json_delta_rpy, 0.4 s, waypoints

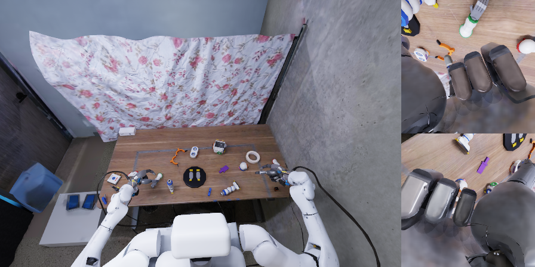R 381 -397 289, 10 75 -65, -52 60 60, 94, tips -57 -103 236, -63 -215 241, -20 -140 138, -1 -142 133, 16 -149 128. L 436 286 172, 0 -56 -83, 82 47 -32, 61, tips -91 128 214, -94 205 219, -43 152 124, -25 150 119, -8 162 111. Camera -118 13 1284, 65 -4 -76, -6 -100 1

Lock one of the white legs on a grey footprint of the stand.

{"right": {"position": {"x": -0.1, "y": 0.1, "z": 0.2}}, "left": {"position": {"x": -14.6, "y": -69.9, "z": -69.5}, "rotation": {"roll": 8.3, "pitch": -15.3, "yaw": -16.5}, "grip": 0.52, "thumb": {"thumb_x": 2.3, "thumb_y": 5.1, "thumb_z": 0.0}, "index": {"index_x": 3.1, "index_y": -6.3, "index_z": 0.3}}}
